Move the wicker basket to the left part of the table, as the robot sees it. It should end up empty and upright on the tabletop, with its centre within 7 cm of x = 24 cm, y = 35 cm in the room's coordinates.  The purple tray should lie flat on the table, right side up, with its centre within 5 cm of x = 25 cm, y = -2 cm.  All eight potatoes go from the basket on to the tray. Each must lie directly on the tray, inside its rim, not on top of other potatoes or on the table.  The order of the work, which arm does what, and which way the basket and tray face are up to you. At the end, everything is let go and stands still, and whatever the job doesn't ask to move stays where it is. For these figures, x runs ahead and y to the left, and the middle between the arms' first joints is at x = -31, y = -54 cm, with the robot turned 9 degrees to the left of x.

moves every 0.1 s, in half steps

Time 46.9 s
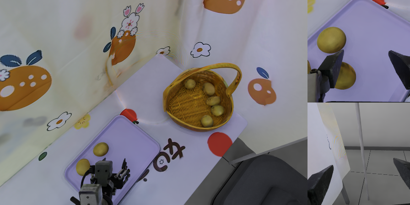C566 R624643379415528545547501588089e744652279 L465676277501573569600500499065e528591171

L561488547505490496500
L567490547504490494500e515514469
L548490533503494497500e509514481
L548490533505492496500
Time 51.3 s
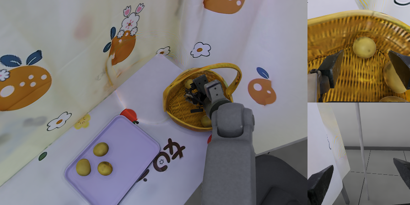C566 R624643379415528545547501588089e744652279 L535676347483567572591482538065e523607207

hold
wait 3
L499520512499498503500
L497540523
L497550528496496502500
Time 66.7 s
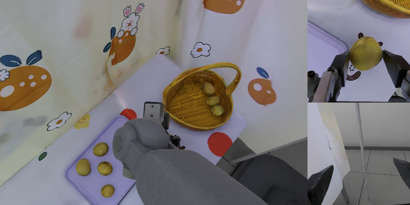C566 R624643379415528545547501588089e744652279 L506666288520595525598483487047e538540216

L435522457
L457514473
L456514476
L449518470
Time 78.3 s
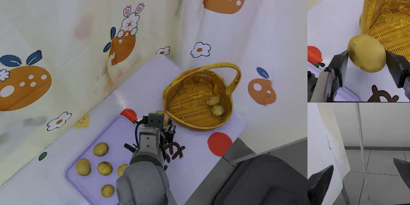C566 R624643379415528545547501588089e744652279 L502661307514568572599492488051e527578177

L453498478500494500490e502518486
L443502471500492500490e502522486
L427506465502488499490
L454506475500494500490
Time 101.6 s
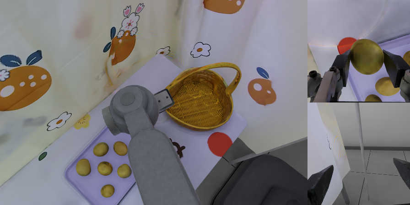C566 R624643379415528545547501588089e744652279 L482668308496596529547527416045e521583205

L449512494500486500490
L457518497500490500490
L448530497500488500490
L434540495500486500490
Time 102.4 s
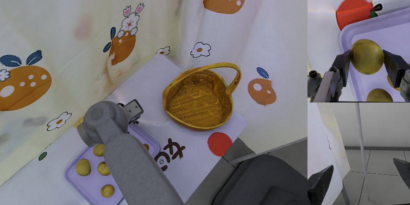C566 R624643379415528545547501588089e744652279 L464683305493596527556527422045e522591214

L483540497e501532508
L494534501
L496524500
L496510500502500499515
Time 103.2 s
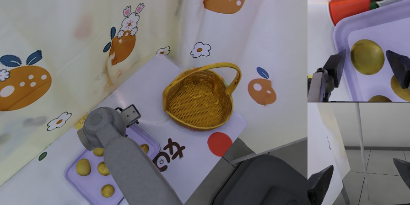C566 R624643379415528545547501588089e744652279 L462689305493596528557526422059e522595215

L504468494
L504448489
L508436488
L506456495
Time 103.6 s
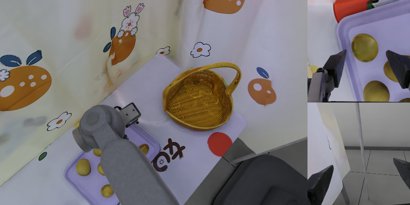C566 R624643379415528545547501588089e744652279 L463680302493596527557527422059e521591212

L505482502
hold
hold
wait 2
L515482500506502504500
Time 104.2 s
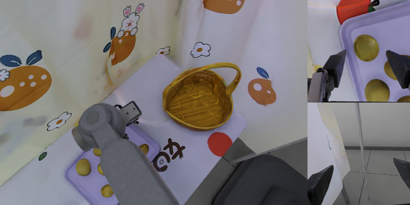C566 R624643379415528545547501588089e744652279 L464678303493596528556527422059e521590209

L529462502512504508500
L553442507522510514500
L578430517530514517500
L593432517532514516500
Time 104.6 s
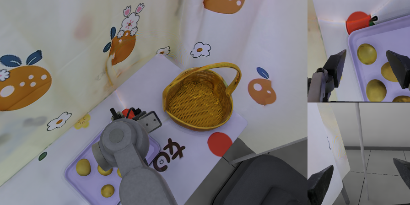C566 R624643379415528545547501588089e744652279 L473668303485589544550545426059e523588190

L594434519532516516500
L590440519531516519500
L584442517531514519500e528520417
L586446516532514518496e530524425
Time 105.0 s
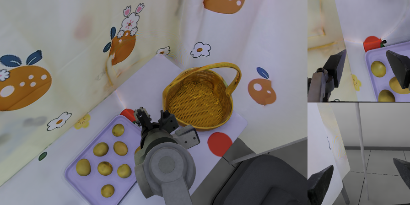C566 R624643379415528545547501588089e744652279 L488655306478574564535567435058e528589172

L584448515532514518500
L583452513531514519495
L582450516530514517500
L582452516530512517500
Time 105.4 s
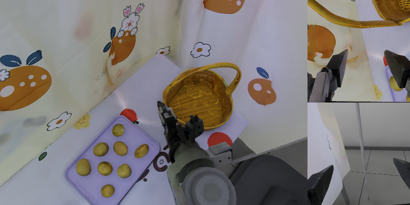C566 R624643379415528545547501588089e744652279 L502644310475553581520584450054e534592160

L578454517532512516500
L583456518532514516500
L581456514530512517500
L585454519530512517494
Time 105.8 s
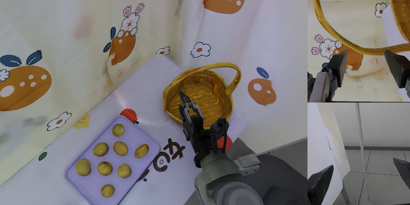C566 R624643379415528545547501588089e744652279 L517633314476530592504595470053e537593155

L587452522530512517494
L588452526529512515500e495524509
L590452530529512515500e489530520
L575458530523510512500
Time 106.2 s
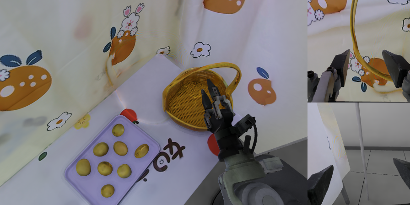C566 R624643379415528545547501588089e744652279 L533623319480507598490599491048e536597157

L557468529515508509500
L528480518509504505500
L511494506
hold
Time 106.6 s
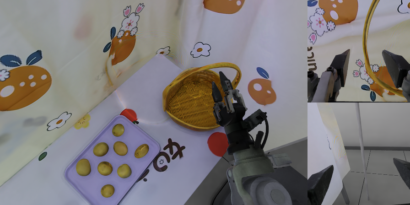C566 R624643379415528545547501588089e744652279 L538619322483502599487599496048e534599161

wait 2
L496498520
L494498540
L494500531
L490498526
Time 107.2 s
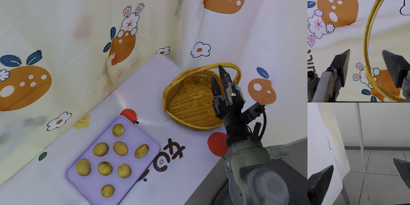C566 R624643379415528545547501588089e744652279 L538620327483502599487599496048e531601166

L489498529
L490496531
L491498524
L491500515
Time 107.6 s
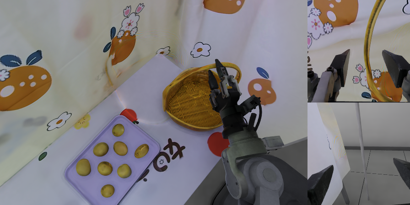C566 R624643379415528545547501588089e744652279 L537619332483501599487599496048e529602171

L495498513
L494498516e497514512
L495498518e498516514
L494502516
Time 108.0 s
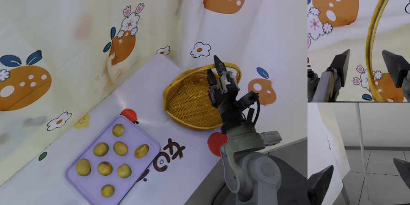C566 R624643379415528545547501588089e744652279 L536619335483501599487599496048e528604173

L496502515
L496500511
L497500503501500502460
L496500502501500502460
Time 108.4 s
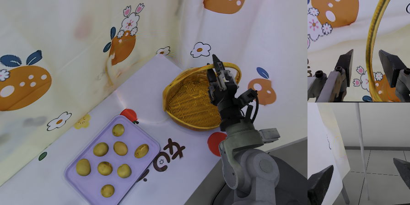C566 R624643379415528545547501588089e744652279 L536619336483501599487599497028e528604175

L498500501500500500462
L498500501500500500481
L498496501500500500491
L498496501500500500491
L500496500500500500491
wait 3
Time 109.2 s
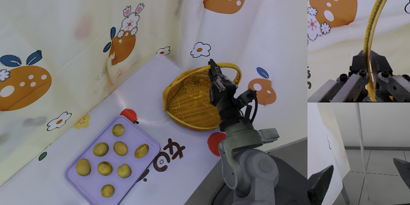C566 R624643379415528545547501588089e744652279 L536620336483502599487599496010e528604175

hold
L498478501
L497456499
L486434489
L478428479
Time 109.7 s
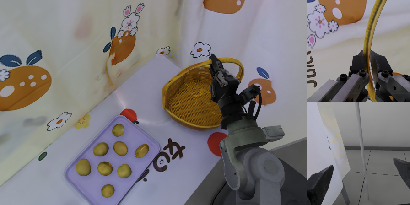C566 R624643379415528545547501588089e744652279 L534612335483502599488599495010e528601172

L459438468503496501491
L452450462503494501491
L453466464501494502491
L452472462501492502491e521498460
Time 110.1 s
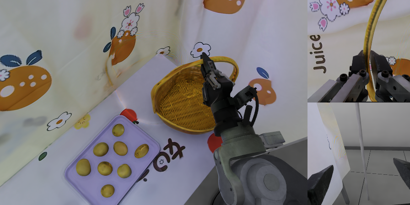C566 R624643379415528545547501588089e744652279 L525602328480501598487599496010e532597164

L446478458500492500491e523500459
L440482455500490500491
L458490471500492500491
L457492469500494500491
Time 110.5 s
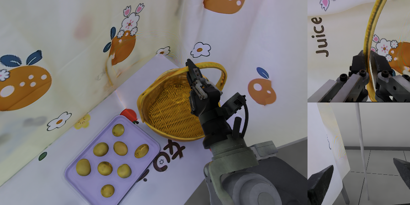C566 R624643379415528545547501588089e744652279 L516599321475501597488599495010e536596157

L450492463500494500491
L432488452500488500491
L453490469500492500491
L458492471501492502491
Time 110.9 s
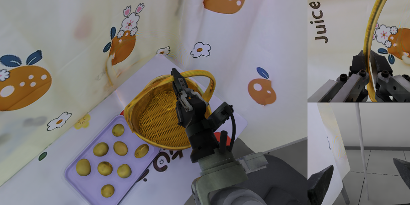C566 R624643379415528545547501588089e744652279 L506598314470502595488599494010e540595151

L450494461500490500491
L434494451500488500491
L455494468500492500491
L455494468500492500491
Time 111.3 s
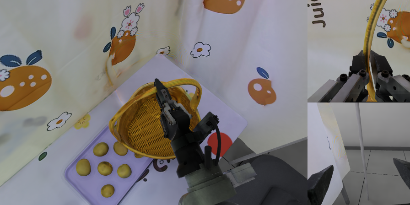C566 R624643379415528545547501588089e744652279 L497597306464502593488599493010e544593147

L450494461500490500491
L434494451501486502491
L455494468503492501491
L457498467502492499491
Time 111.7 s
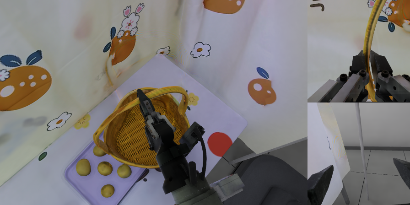C566 R624643379415528545547501588089e744652279 L487596299459501591488599493010e547592144

L447500460499490498491
L434500451500488500491
L454500466500492500491
L454500466500490500491
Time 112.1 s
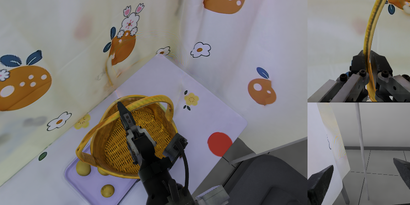C566 R624643379415528545547501588089e744652279 L478595292453501588489599493010e549591142

L449502459500490500491
L435502448500486500491
L452502462500490500491
L457504467500492500491
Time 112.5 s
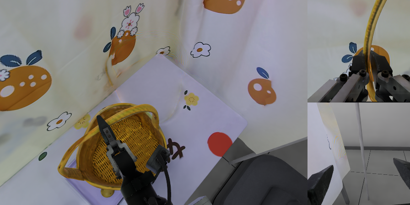C566 R624643379415528545547501588089e744652279 L468595284447501585489599492010e551591140

L447504460500490500491
L433504449499486498491
L455504463499490498491
L458504464500490500491
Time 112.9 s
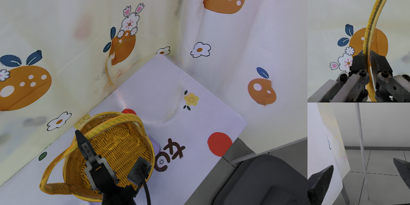C566 R624643379415528545547501588089e744652279 L459596277442501581490599491010e552590139

L449502459500490500491
L435504448500488500491
L452504462500490500491
L455504463500490500491
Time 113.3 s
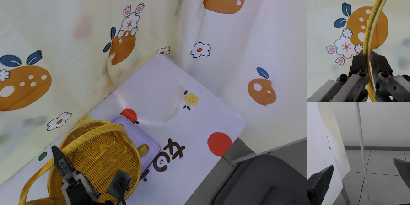C566 R624643379415528545547501588089e744652279 L449596270437501577490599490010e552590139

L449506459500490500491
L435508448500488500491
L455506463499490498491
L457506467499490498491
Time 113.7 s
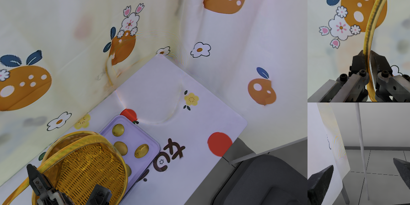C566 R624643379415528545547501588089e744652279 L439597262431502573491599489010e552590139

L450506463500490500491
L436504450501488502491
L455504463500492500491
L457508467499492498491
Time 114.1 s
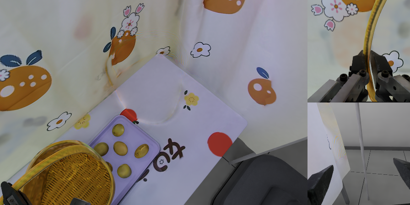C566 R624643379415528545547501588089e744652279 L430597254427501568492599489010e551591140

L450508461500492500491
L438508449500488500491
L454508461500490500491
L456510465500492500491
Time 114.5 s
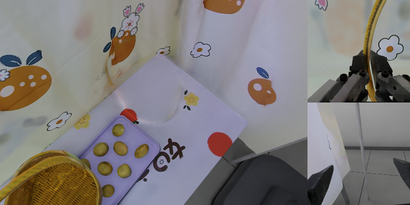C566 R624643379415528545547501588089e744652279 L421598247423501564492599489010e549591142

L450512463500492500491
L438514449500488500491
L456510461500492500491
L458512464500492500491e492518510
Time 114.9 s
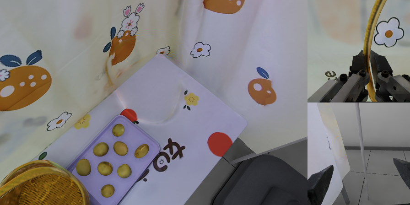C566 R624643379415528545547501588089e744652279 L411599240420501559493599489010e547592144

L450514461500492500491e487524515
L438520451499490498491
L455514459499492498491
L458514460500492500491
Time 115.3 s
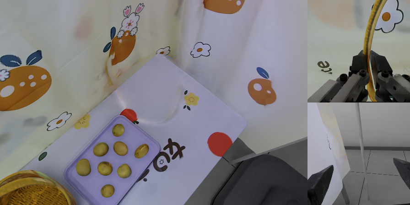C566 R624643379415528545547501588089e744652279 L402602233417502555494599488010e544596147

L451520459500492500491
L441526452502490499491
L459516462502492499491
L462522464
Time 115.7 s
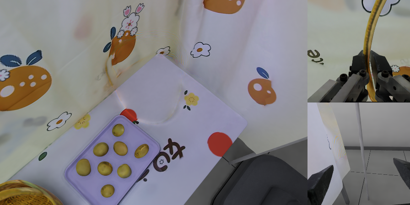C566 R624643379415528545547501588089e744652279 L393606226415502552495599488010e541599151

L458534464500498500491
L457540462
L468542468
L479546477
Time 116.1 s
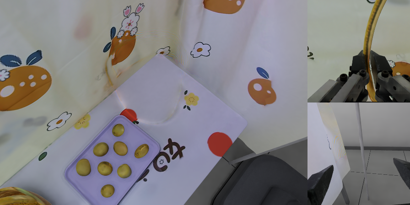C566 R624643379415528545547501588089e744652279 L387613221414501551494599489010e538602155

L486546484
L493538490e499520507
L498518495498498501539e501516502
L498506495501498502539
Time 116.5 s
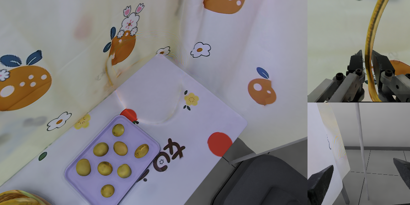C566 R624643379415528545547501588089e744652279 L385618220414501551494599488024e537605157

L499502498500498500532
L502510499499500498514
L503512501
L502510499
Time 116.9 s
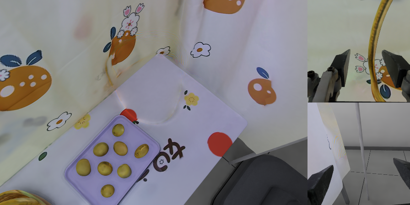C566 R624643379415528545547501588089e744652279 L385618220414500551494599488047e538605157

L499506498
L499504498
L517504488
L535502480
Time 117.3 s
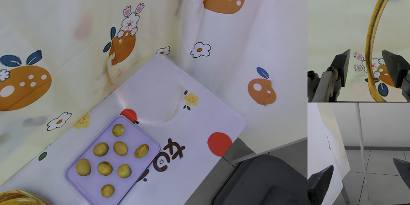C566 R624643379415528545547501588089e744652279 L387619218413501550494599489047e539604155

L549496473
L555492480
L549494487
L545472488
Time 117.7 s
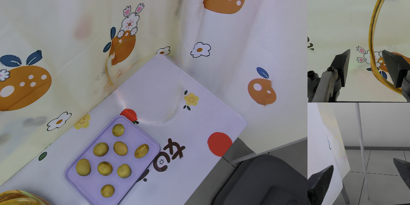C566 R624643379415528545547501588089e744652279 L396616212413501550494599488047e546597145

L546448486
L529458491
L512486503
L505506511
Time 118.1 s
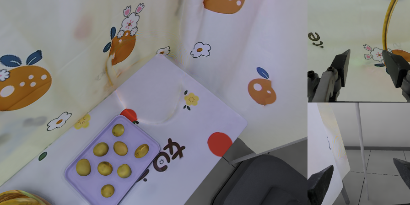C566 R624643379415528545547501588089e744652279 L401609210414501550494599488047e550591141

L502504505
L500502504
L500502504
hold
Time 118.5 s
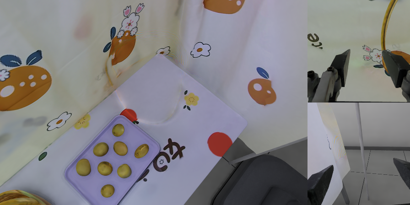C566 R624643379415528545547501588089e744652279 L401610210414501551494599488047e550591141

hold
hold
hold
hold
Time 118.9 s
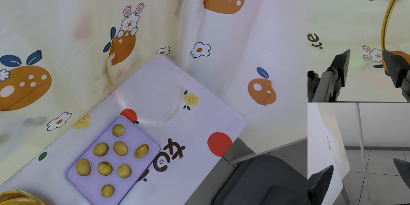C566 R624643379415528545547501588089e744652279 L401610210414501551494599488047e550591141

hold
hold
hold
hold
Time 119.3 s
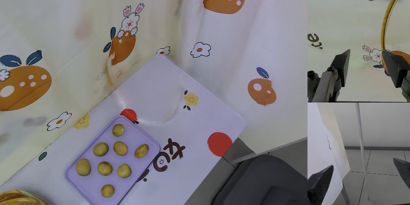C566 R624643379415528545547501588089e744652279 L401610211414501551494599488047e550591141

hold
hold
hold
hold
